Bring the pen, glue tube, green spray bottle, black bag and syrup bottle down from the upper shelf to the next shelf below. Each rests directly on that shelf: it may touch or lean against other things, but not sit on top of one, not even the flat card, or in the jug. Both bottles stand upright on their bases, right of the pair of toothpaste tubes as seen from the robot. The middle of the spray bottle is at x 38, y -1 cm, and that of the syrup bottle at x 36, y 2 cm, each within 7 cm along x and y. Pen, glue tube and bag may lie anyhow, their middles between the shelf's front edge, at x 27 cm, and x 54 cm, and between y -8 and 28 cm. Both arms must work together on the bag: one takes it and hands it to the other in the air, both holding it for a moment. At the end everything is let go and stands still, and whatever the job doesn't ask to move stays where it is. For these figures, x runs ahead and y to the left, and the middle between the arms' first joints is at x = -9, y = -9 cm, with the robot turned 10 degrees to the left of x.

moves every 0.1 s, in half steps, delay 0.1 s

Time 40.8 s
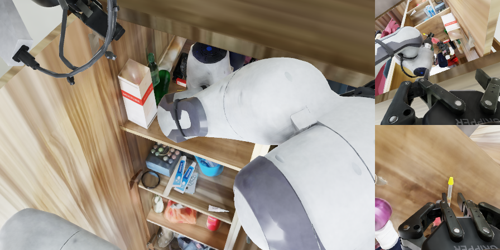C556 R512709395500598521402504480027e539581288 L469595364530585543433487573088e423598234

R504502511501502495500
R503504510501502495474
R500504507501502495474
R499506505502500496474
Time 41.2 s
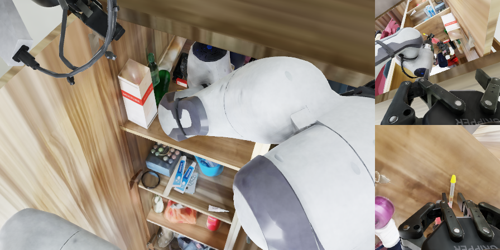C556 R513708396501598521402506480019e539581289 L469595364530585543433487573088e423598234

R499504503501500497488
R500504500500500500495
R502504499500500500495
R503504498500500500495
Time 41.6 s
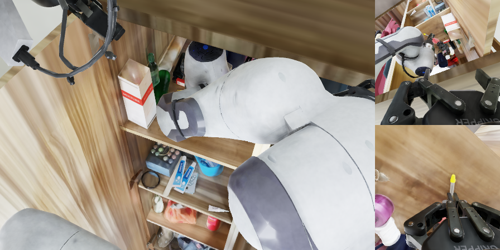C556 R512709397503598521402507480006e538582289 L469595364530585543433487573088e423598234

R503504498
R503504498
R503504498
R503504498
R503488498
R503474498
R501474497
R498474497
R491476493
R490476494
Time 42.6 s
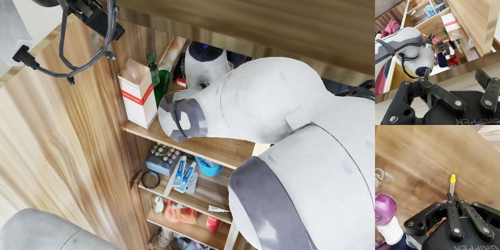C556 R514708397504598522402509481006e538582289 L469595364530585543433487573088e423598234

R490476494
R490476494
R490478494
R494480494
R497488495
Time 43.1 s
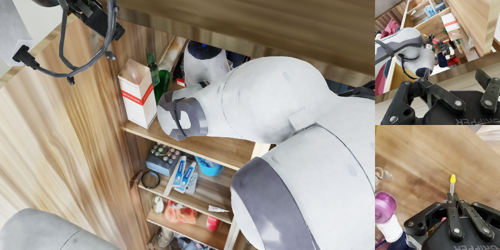C556 R512706397503598522402508480006e539581288 L469595364530585543433487573088e423598234

R500494496
hold
R501506497
R502508496
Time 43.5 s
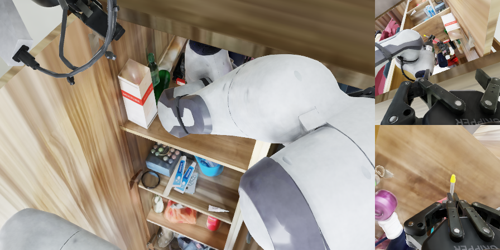C556 R512704397502598521402507480006e540580287 L469595364530585543433487573088e423598234

R501506497
R500504500
hold
R498502504
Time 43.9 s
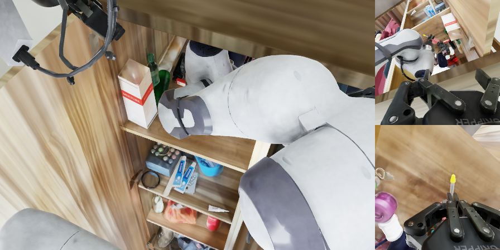C556 R513705396503598521402507480006e540580287 L469595364530585543433487573088e423598234

R499502503
R499502503
R499502503
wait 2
R489498490502494499495
R479494477502490499495
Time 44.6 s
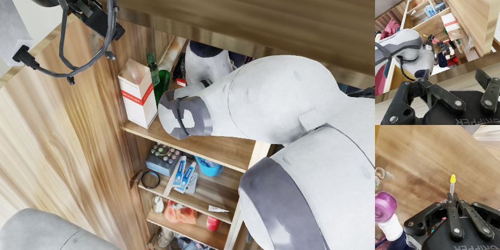C556 R512705396503598522402507480006e540580287 L469595364530585543433487573088e423598234

R467488464503484498495
R461482451503480501495
R454474439503476501495
R453468428504472502495
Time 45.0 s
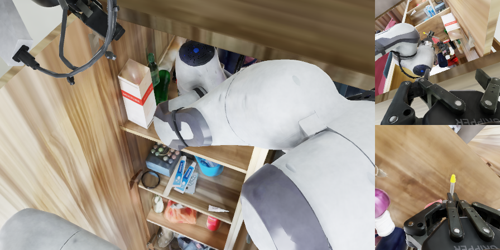C556 R506705391503597524405511470006e542579285 L469595364530585543433487573088e423598234

R449466423504468502495
R448464417504466502495
R454468423504468502495
R455480420504468502495
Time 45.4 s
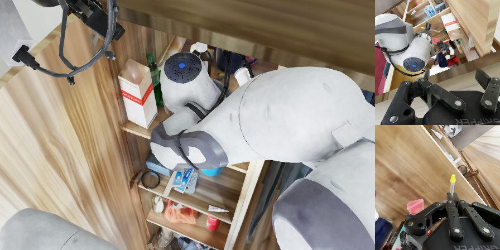C556 R498701381500596528412513455006e548576280 L469595364530585543433487573088e423598234

R454492418503466501495
R456500422501468502495
R460520426501470502495
R466536432501472502495
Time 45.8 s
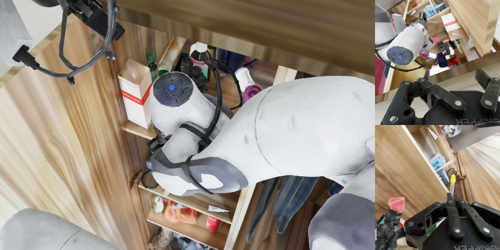C556 R491701371496596529420514442006e553574277 L469595364530585543433487573088e423598234

R474548436501474502495
R483564445500476500495
R491576457500478500495
R496588465499480498495
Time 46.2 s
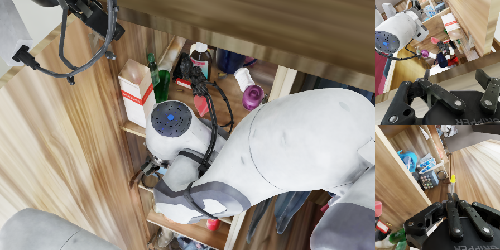C556 R486708360490595529427513433006e551574277 L469595364530585543433487573088e423598234

R500570484499486498495
R502576492498490497495
R506582499499492498495
R510592497497492499495
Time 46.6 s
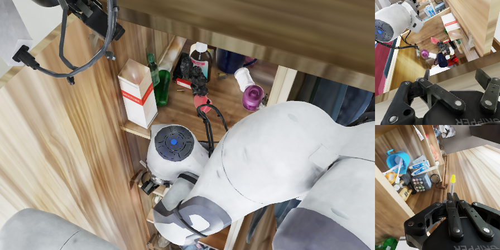C556 R484719353487595527434512426006e542577279 L469595364530585543433487573088e423598234

R514576501
R517582501499496498495
R518586503499496498495
R517596501499494498495
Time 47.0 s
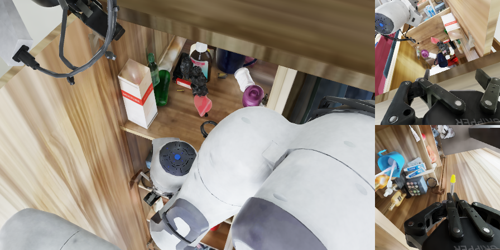C556 R484729351486595526436511424006e535581284 L469595364530585543433487573088e423598234

R518580503
R520586509498494497495
R519590512498494497495
R517598518500492496495
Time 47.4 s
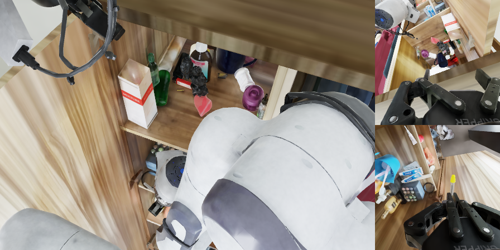C556 R486742349485596525438511422006e528588292 L469595364530585543433487573088e423598234

R514580520500492496495
R517588525500490493495
R517592529500490493495
R522600533502488492495
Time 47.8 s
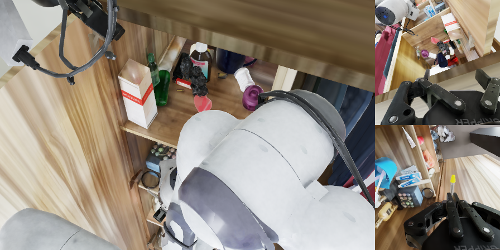C556 R488753349486596524441512420006e522596299 L469595364530585543433487573088e423598234

R521582532501490495495
R526586540502490492495
R533588548503490489495
R537594555504488488495
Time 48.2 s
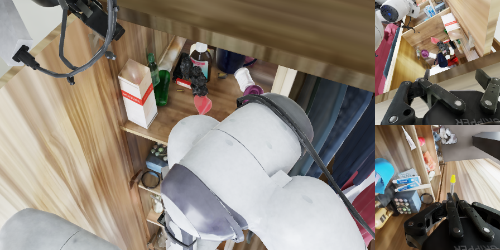C556 R490762351487596524444513418006e517604305 L469595364530585543433487573088e423598234

R530576547504490491495
R533578552504490488495
R538580559505490485495
R543584568507488484495
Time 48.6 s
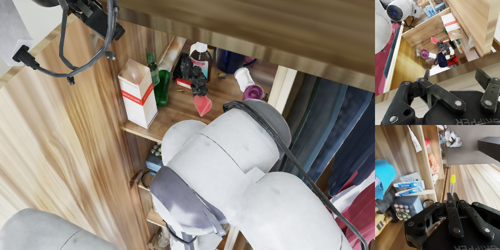C556 R494773357491596525448517416006e513615310 L469595364530585543433487573088e423598234

R535568556506490487495
R537572555505490485495
R538576556505488485495
R539574558507488484495
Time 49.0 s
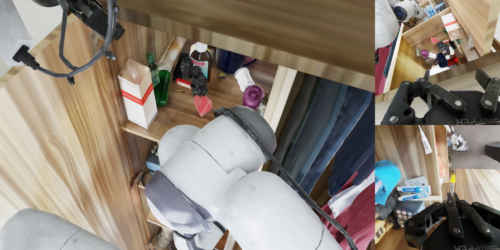C556 R498782364495596527452522415006e510624313 L469595364530585543433487573088e423598234

R544582562506488483495
R544584562506488483495
R539576554506488483495
R535570547504490484495
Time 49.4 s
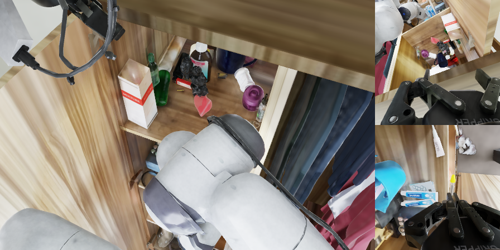C556 R502790370498595530456526414006e508632315 L469595364530585543433487573088e423598234

R530562538503490486495
R527554533502492487495
R525542527502492487495
R522538522501494490495
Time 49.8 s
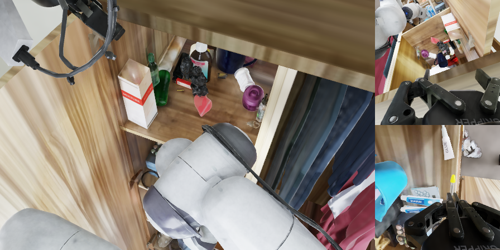C556 R504797374501595531459529413006e507640316 L469595364530585543433487573088e423598234

R521536516501496490495
R519536512499496491495
R520536509500496493495
R520530509500498493495
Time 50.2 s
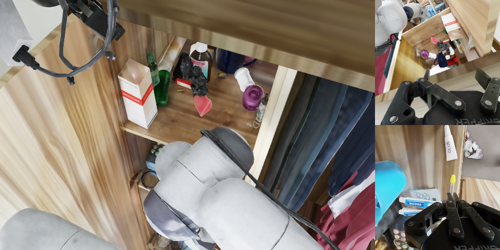C556 R505801375502595532461530413006e507644317 L469595364530585543433487573088e423598234

R520528509500498493495
R518530510500498493495
R517526509500498493495
R517524509500500493495
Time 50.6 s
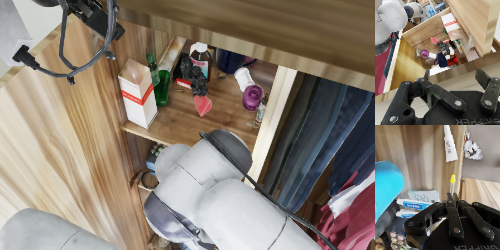C556 R505803376502595532462530413006e506646317 L469595364530585543433487573088e423598234

R518520508500500493495
R518516508500500493495
R518514508500500493495
R518514508500500493514
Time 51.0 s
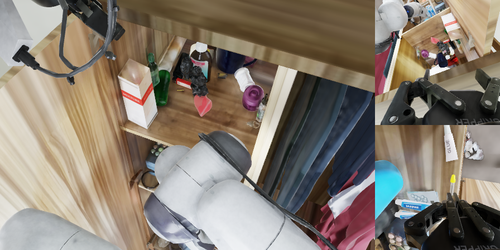C556 R505804376502595532462530412006e506648317 L469595364530585543433487573088e423598234

R516512507500500496514
R512508504501500497514
R507506503502500499506
R504502502
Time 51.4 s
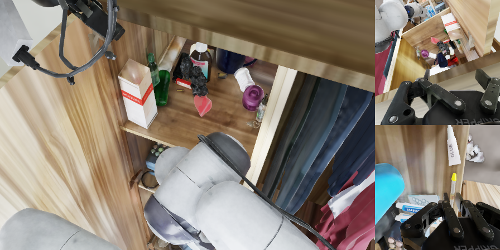C556 R507805376504595532463531412020e506649317 L469595364530585543433487573088e423598234

hold
hold
R498496501
hold
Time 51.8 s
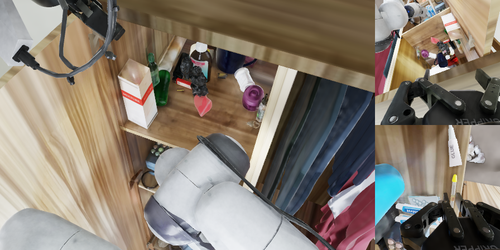C556 R507806377504595532463531412020e506650317 L469595364530585543433487573088e423598234

hold
hold
hold
hold
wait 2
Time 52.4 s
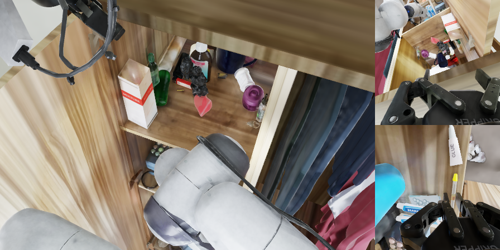C556 R507805377504595532463531413020e506650317 L469595364530585543433487573088e423598234

hold
R502500496
R502500496
R502500496
R502500496
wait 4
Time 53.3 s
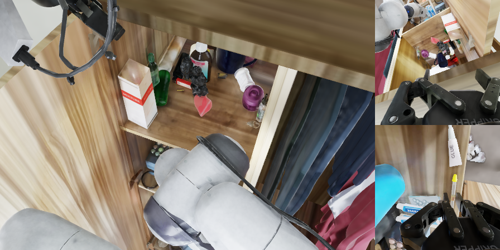C556 R507805377504595532463531413020e506649317 L469595364530585543433487573088e423598234

hold
R497480495497498499500
R496464489
R494446466488488496500
R492432447479480492500
R490426425470470488500
R491424415464466487500
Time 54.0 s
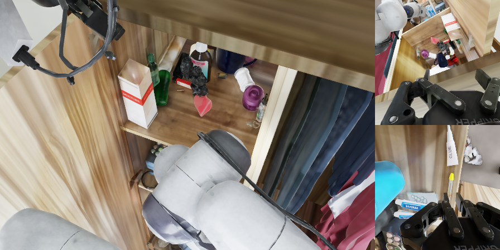C556 R506801373505596529469529409020e507644316 L469595364530585543433487573088e423598234

R494426413461464489500
R498428415461462489500
R501430420463462489500
R503430426465460488500
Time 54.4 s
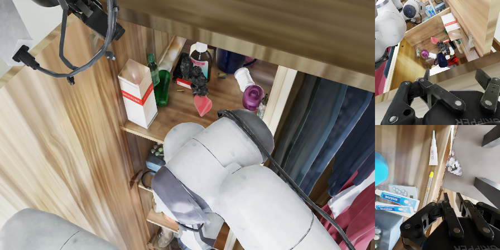C556 R504794359508599512488513402020e513629319 L469595364530585543433487573088e423598234

R505430430468458486500
R507428433472456484500
R512424442480454482500
R516420449484452481500
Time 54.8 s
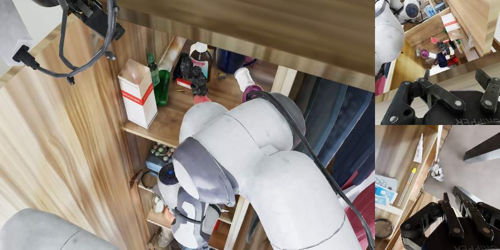C556 R504785346516599497512495401020e522617320 L469595364530585543433487573088e423598234

R521418457492452479500
R526414466498452478500
R532414476506450478500
R533412485512450477500
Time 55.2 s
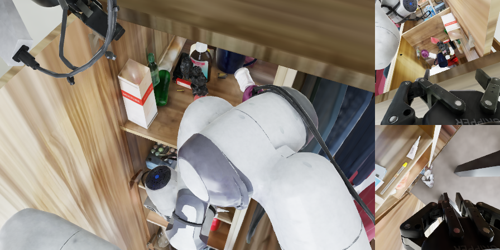C556 R505778338525597496531488406020e523610315 L469595364530585543433487573088e423598234

R535416496518454480500 L513528499
R535420507521458481500 L527554498498502501500
R530430512521468485500 L536566497
R529428518526468485500 L543576498
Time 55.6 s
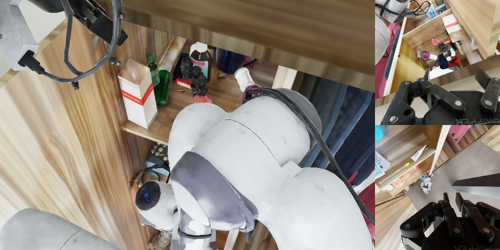C556 R510768333534594509554488416020e521601305 L470600364529586541434487574088e423599233

R529426522529466485500 L546578496500500500500
R530420527535462484507 L550580494
R527416530538462486507 L550580494
R520416534539464488513 L551582493501500497500
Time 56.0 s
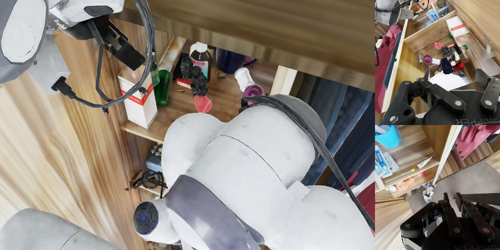C556 R514761333538588527568492427026e519595296 L476613364527587540435486575088e423601231

R518416538542464492507 L553582492
R511432538532474495506 L544560492
R506438541531478498508 L545558494500500496500
R503440545532478499508 L548560495
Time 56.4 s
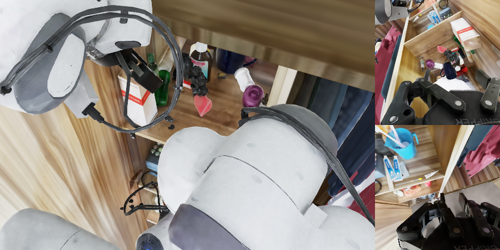C556 R517753334537582544578497438033e520591288 L482625364526588540435485575088e423602230

R501440548535476500508 L552564497500500493500
R501440548535476500510 L557572501500500493500
R496438549536476502509 L557576506500500493500
R493438551537476504509 L556578508500500493500
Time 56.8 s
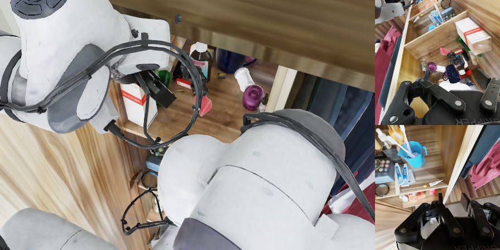C556 R519749336535575556584501446045e521589285 L486635364525588540435485574088e423602230

R490436550538476505511 L555578518499500491500
R489438551538476505510 L554578528499498491500
R486438550537476508509 L554578536498498492500
R484438551537474508511 L553578545498498492500
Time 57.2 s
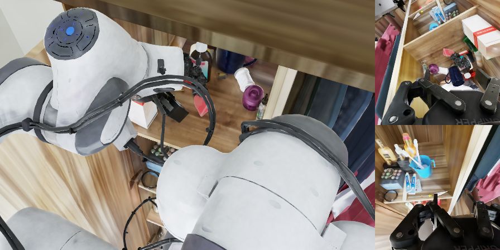C556 R521743340529564571590506458059e521588281 L492649367527586543434485574088e423600232

R482438552537474508510 L552576553498496492500
R480438552536474509510 L553576557497496490500
R478440548536474509511 L550574564497496490500
R476440549537474511510 L546574570498496489500
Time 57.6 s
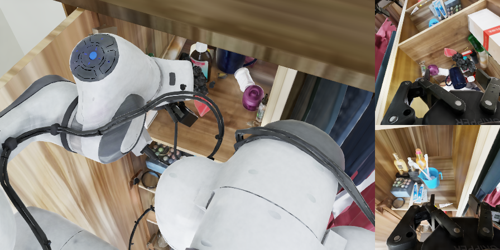C556 R522738344521552583595510469069e520587279 L497660373529584545433485572088e426592240

R475442548535472512510 L542572575498494489500
R474444546534472510511 L539572581498494489500
R474446546534472510510 L535570586498492489500
R473450544534472510510 L532568586498494489500
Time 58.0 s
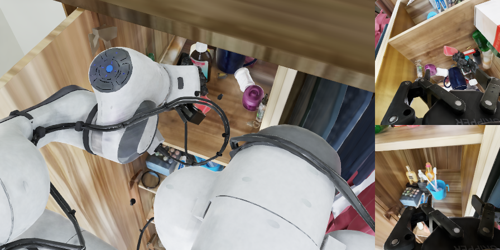C556 R523731348512539591597513481087e519588277 L502669382532582548430487570088e432581254

R470466536525478511500 L529566592499492491500
R470480527516482511500 L529564599500490493500
R466488525509486511500 L524550588502492496500
R466490525507488512500 L521550590503490498500
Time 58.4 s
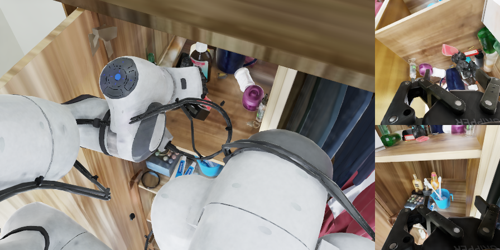C556 R524728349507532594598513488089e518588276 L505678391534579551426490566088e438575272

R466490525507490512500 L518550592503488498500
R468490524507490512500 L513546592504484500500
R472492519506492510500 L509544593505482501500
R478496513503494505500 L504538589507478503500
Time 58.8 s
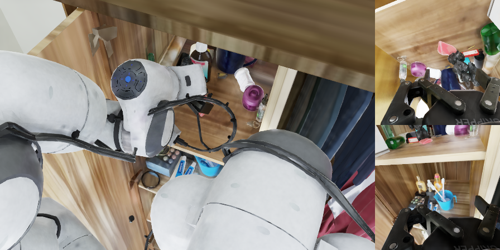C556 R522727351504530595598516491089e518588276 L506683399534577554422491562088e444572286

R485500509 L502534585505474501500
R491502505 L502526566504478502500
R498504504 L499520561504476502500
Re491504493 L494514557505474504500
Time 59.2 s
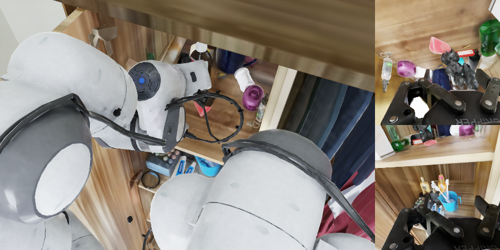C556 R519727352501529596598518493089e517589276 L506686407527576559415490551088e454572295

Re493504492 L492510556504476507500
L497512546503484505500
R498502497 L501514544503486505500
R498502497 L494516545502484503500
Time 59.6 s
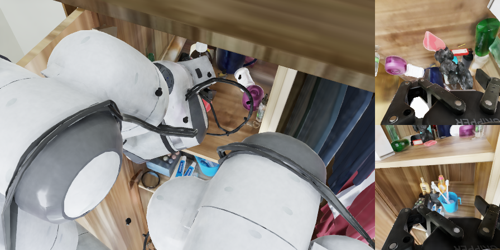C556 R519727353501528596598518494089e516589276 L505686411520575564410489542088e461573297

L491516543501484506500
L496514544501484506500
L501514544503484505500
L506514538502488503500
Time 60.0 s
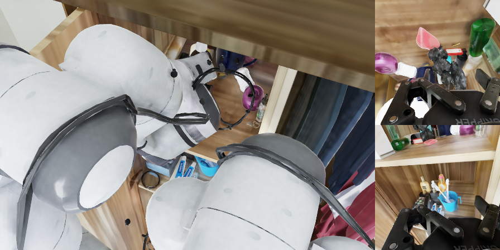C556 R519727353501529596598518493089e516589276 L502685414514574566407488534088e464574300

L507518528500492504500
L508518521
L509516515
L511514514
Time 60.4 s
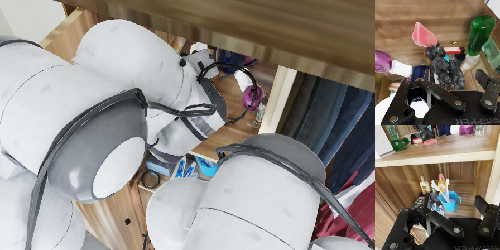C556 R519727353501529596598518493089e516589276 L502686416512574566406487531088e466575303

L508514514
L507512512
L506510510
L504506507
